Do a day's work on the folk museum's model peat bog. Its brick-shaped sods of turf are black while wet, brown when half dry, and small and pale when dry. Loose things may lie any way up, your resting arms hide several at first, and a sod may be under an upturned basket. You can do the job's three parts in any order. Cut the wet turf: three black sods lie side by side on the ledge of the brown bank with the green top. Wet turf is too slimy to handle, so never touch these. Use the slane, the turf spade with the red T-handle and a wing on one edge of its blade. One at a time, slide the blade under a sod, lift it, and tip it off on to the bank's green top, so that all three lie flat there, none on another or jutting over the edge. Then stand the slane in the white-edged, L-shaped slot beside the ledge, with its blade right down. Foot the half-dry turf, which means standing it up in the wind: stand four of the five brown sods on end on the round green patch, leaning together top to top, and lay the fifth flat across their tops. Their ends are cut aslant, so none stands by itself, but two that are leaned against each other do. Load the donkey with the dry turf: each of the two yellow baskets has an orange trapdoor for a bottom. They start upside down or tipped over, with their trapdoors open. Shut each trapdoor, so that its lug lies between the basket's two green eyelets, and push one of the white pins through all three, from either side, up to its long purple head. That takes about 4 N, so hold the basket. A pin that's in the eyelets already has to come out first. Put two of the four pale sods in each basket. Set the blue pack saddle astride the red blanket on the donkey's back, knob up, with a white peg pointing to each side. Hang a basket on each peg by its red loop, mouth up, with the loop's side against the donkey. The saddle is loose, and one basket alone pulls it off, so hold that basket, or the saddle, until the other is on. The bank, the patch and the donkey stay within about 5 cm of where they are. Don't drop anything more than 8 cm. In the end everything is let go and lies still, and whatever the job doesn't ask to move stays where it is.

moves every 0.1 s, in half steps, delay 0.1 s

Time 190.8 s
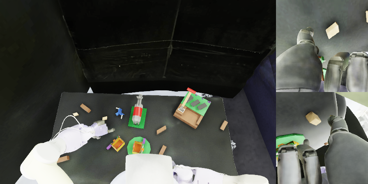C562 R526812283451586483538504408066e629733254 L449810342494596527583490554084e409702279

R491512496500502500467 L498508504500506500460
R489512495500502500488 L498510504500506500474
R491510496 L498508504500504500493
R493510496 L500510504
R495510497 L501512503
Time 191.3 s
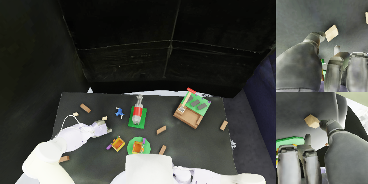C562 R524815282451586484537504407033e628735256 L448812343495596527585490551035e410703280

R494508499 L499510502500502500500
R494508499 L498508504
R495506497 L501508503
R496506498 L502508501
R497504501 L500506500
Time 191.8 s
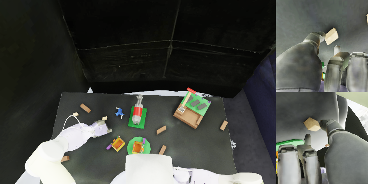C562 R522817282451586484537504407033e627737257 L448815344495596527586490550035e411705282

R496504498 L499506502e511500510
R496506498 L501506503e513500511
R496506498 L503506504
R496506500 L499506502
R496506500 L499506502
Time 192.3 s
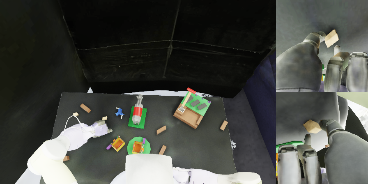C562 R522818281451586484537504407033e626738258 L448817344495596527586490550035e413706283

R496506498e499510493 L501506503
R496506498e500510491 L501508503
R497506496 L501506503
R496506498 L501506503
R498504499
